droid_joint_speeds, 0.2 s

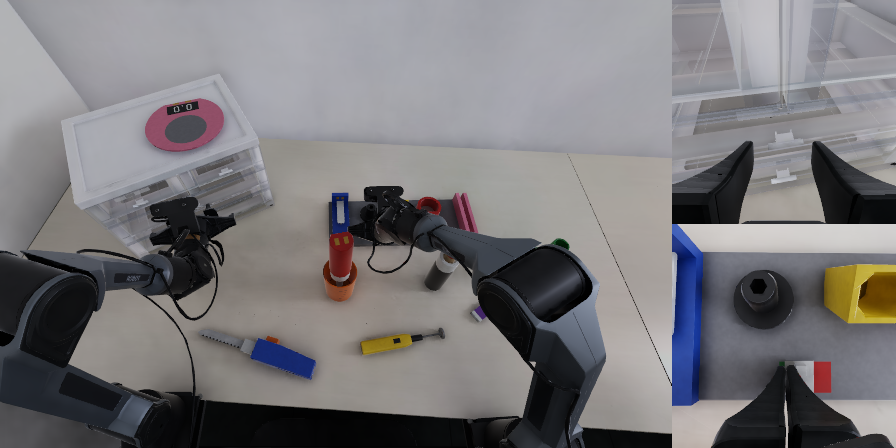R joints 26 118 -73 -25 29 48, 405 -87 34, 42 3 -91, 8 -100 1, 0. L joints -16 99 -28 -45 -47 19, 384 326 111, 83 34 -44, 37 -93 -2, 45. Camera 3 -2 709, 53 3 -85, 7 -100 1

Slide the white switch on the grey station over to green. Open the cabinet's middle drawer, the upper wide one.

[-0.11, -0.05, 0.11, 0.03, -0.08, -0.12, 1.00, 0.04, 0.11, -0.06, 0.09, -0.04, -0.05, 1.00]
